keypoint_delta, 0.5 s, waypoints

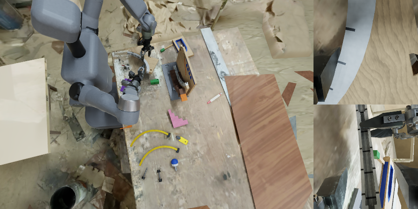R -92 990 575, 29 38 88, 14 -92 36, 53. L -86 1033 683, -12 93 -35, 59 35 73, 79. Camera 1088, 1 96 26, 100 -1 0

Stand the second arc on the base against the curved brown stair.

R513525552505491503502510495 L500500500476486470524514530
